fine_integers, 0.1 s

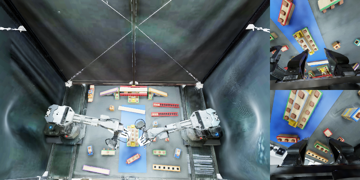R -70 -102 100, 3 3 -100, 58 -82 -1, 53. L -35 71 134, -1 -9 -100, 37 92 -9, 52. Camera -248 -11 1233, 45 0 -89, 1 -100 1
-6995,-10193,9993,-29763,-9418,-618,5330,-3452,7066,13401,5931,30783,-1443,5191

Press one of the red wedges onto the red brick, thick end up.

-6280,-13133,9366,-27855,-13350,-1091,5382,-9938,3018,12680,10298,29580,-953,5300
